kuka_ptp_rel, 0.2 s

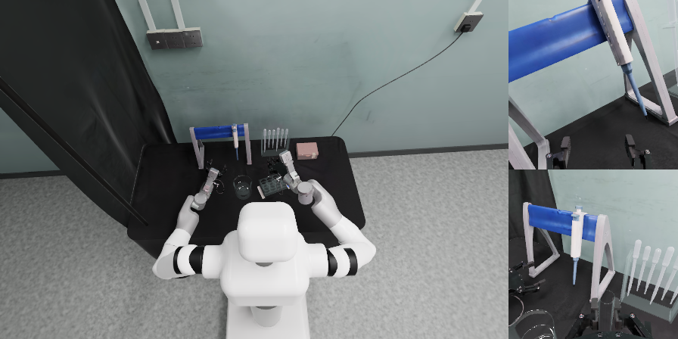R joints 22 37 -34 -119 49 35 -18, 504 -42 254, 81 52 -26, 54 -84 0, 17. L joints -11 34 25 -82 -15 -7 3, 578 240 108, 96 -25 -9, -27 -92 -30, 70. Camera -200 8 1322, 52 2 -85, 1 -100 -2

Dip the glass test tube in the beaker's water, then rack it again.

R: PTP_REL {A1 -0.66, A2 0.08, A3 -0.83, A4 1.06, A5 -1.24, A6 -1.88, A7 0.67}
R: GRIP(0.0)
